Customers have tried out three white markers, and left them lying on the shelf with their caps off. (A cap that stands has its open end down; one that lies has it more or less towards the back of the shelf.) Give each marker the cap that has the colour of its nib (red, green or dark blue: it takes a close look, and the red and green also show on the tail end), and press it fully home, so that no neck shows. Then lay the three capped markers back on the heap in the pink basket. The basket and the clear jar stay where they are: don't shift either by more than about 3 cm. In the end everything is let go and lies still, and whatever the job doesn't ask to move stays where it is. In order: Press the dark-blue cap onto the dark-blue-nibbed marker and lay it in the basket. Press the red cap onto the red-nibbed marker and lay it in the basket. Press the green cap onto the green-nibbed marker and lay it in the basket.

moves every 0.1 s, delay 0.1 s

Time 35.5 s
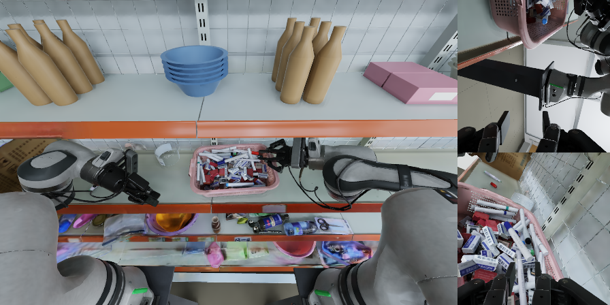C545 R532621369415535541520449584028e657562265 L440621317588537470538408499045e348549231

R543503487494506497500 L468523503515499506500
R536502489495505497500 L474518502512499505500
R537502489494506498500 L474519503513499505500
R538503489494507499500 L473521505514498506500
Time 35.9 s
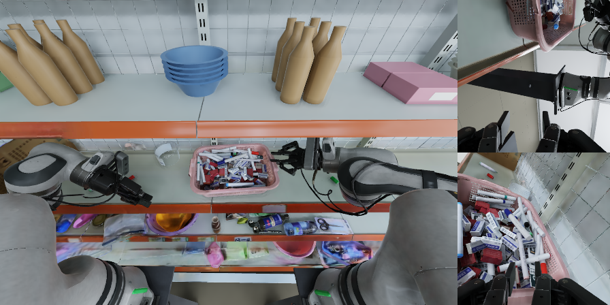C545 R543622367419538544523452584028e658558253 L433626318587543475542410490045e350549227

R542504489493507499500 L470524507515498507500
R535504490494506499500 L476520505512498505500
R537504490494507500505 L476520505513498505500
R538505490494507501505e488499457 L475521506514498506500
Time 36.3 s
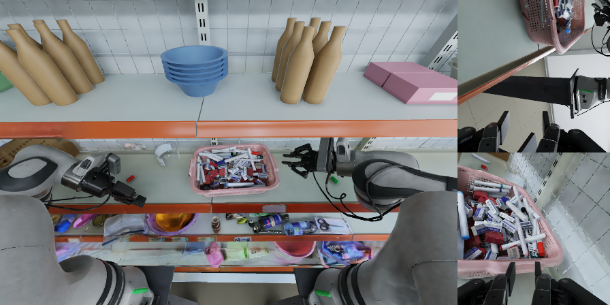C545 R555623364423542549529455585028e656555240 L425631320585550482547414481045e352549223

R542506490493508502500e486501455 L472523508515498507500
R535504492494507502500 L477519506513498506500
R536504493495508503500 L477517506513498506500
R537505494495508504500 L477517507514498506500
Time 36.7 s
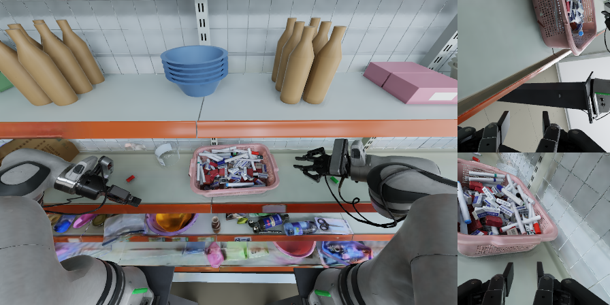C545 R568625361428545553537460584033e652554227 L417636322582557491553420472045e354549219

R541507494494509504500 L474517508515498507500
R534506495495507504500 L479514506512499505500
R537507496495508504506e486510473 L479512506513499506500
R540508496495509505506e486512474 L479511508514499506500
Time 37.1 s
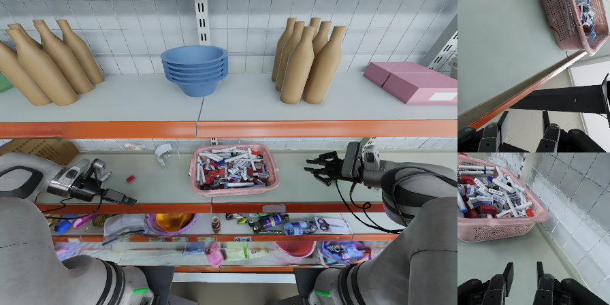C545 R578627359432546557544464582033e648554218 L411640324578562498558426466045e356549216

R545510496494510506500 L477511510515499507500
R537507498496508505500 L482509508513499506500
R537506498496508506500 L482507508513499506500e510502485
R538505498497508507500 L482505509514499506500
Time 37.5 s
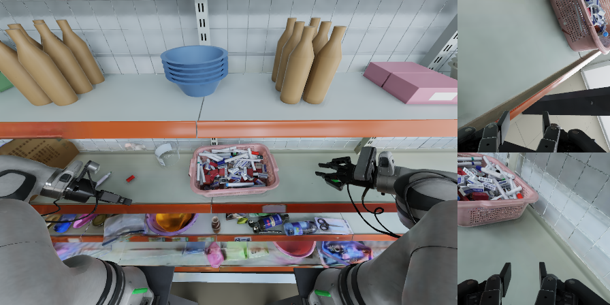C545 R591630356437549561554471579039e643554210 L403643327574567506563435459045e358549212

R544506498496509507500 L481504511516499507500
R537504500497507506500 L487501511514499505500
R538502499498508506506 L488499511515499505500
R539501498498508507506e490515485 L488497512516499506500
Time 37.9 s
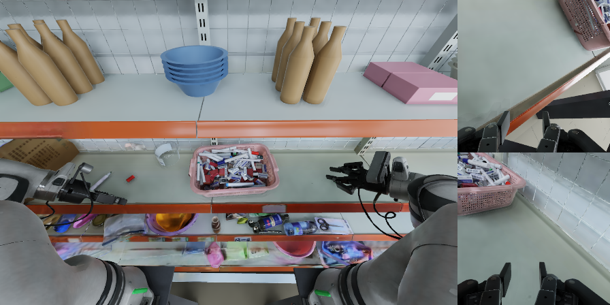C545 R603633354442550564561476575040e639554206 L397644329569571514568443454045e360550209

R544501497497509507500 L486496513517499507500
R537500498498507507500 L490496511514500505500
R539499498498507506500 L490494511514500506500
R540499498498507506500 L489493512515500507500
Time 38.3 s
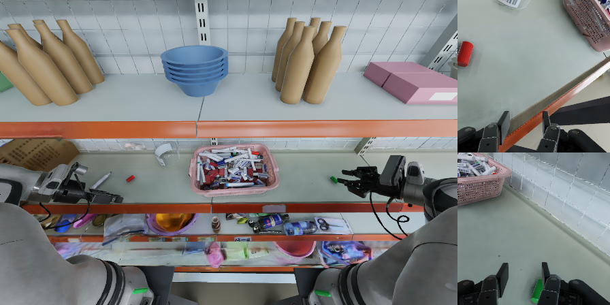C545 R614635351446552566568481571045e636554202 L392644332564573523572453449045e363552205

R545499497498508507500 L487492514517500508500
R537498498499506506500 L491492511514500506500
R538498497499506506500 L490490511514500506500
R540497496499506506500 L490490512515500507500
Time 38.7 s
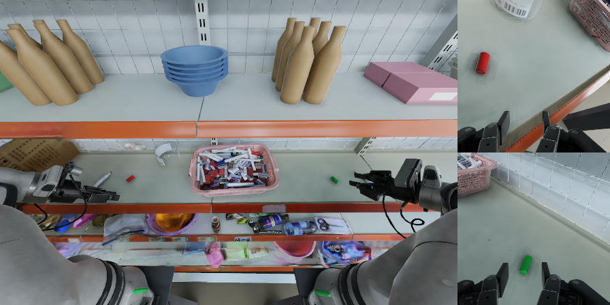C545 R626636349450553568574486566045e634553200 L387643335559574532575464445045e365553202

R545497495498507506500 L488489514516500508500
R538496497499506506500 L491490512514500507500
R539497497499506506500 L492490513514500507500
R540498497499506506500 L491490514515500507500
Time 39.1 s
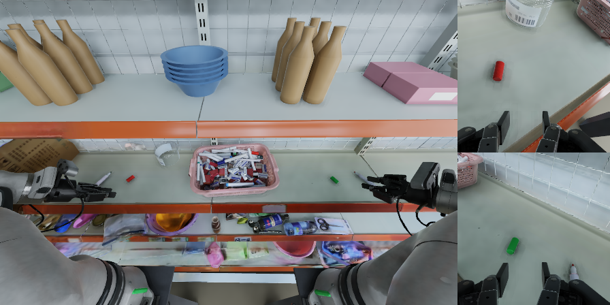C545 R638637345453555569579490561045e633553198 L382642338553575540578475443045e368555200

R542498497499506505500 L491491515516500508500
R538497498499505505500 L494492513514500507500
R532499502500505505500 L498495514513501506500e504503496
R526500506500504505500 L501496515512501505500e500502500
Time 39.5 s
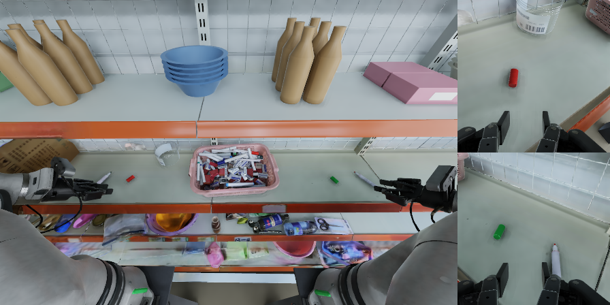C545 R648638343456557570582493557045e632552198 L378640341548574547580485442045e369557198

R522501509500504505500 L502498516511501504500
R519502511500503505500 L503499515509501504500
R516502513501502504500 L504499514508501504500
R513502513501502504500 L504499513507502503500
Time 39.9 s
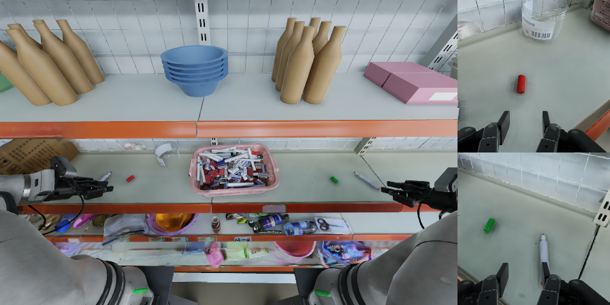C545 R655639342459558571585496552045e633552199 L377640344545572554581493441045e369558198

R512502513501502504500 L503499511507502503500
R512503512501502504500 L503499511506501503500e494495506
R512503512501502504500 L501500511506501503500e493494507
R511503512502501504500 L502500509506501503500
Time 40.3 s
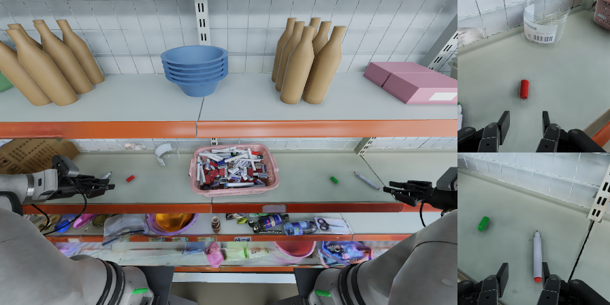C545 R658640342460559571586498551045e634552200 L377640347543570556581497441045e368559199

R507503512502501504500 L501501506504502503500
R505502511502500503500 L500502503503502503500
R503502511503500503500 L500502502503501503500
R502501511503500503500 L499502502503501503500
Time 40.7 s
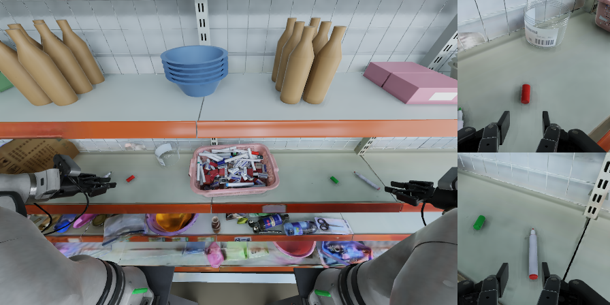C545 R660640343461559571587498550045e635553201 L378639348543569558581498441045e368559199

R502501510503500503500 L499502501503501502500
R502501510503500503500 L500502500
R502501509502500503500
R502501507
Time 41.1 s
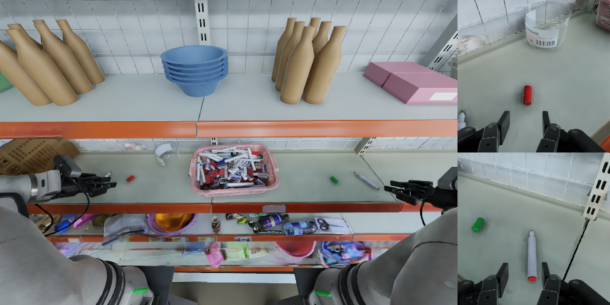C545 R660640344460557571587500549045e636553201 L378640349543568559581501441045e367559200

R501501504
hold
hold
R499499497 L502498499
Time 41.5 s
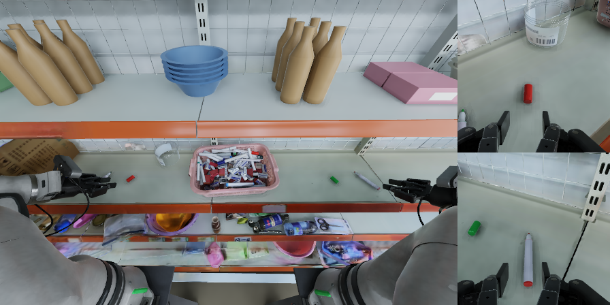C545 R661641346459556572587501549045e637555203 L377640349542569559580502440045e367558200

R499499497 L502498500
R499499497 L502497500
R499499497 L502497501
R499499497 L502498500
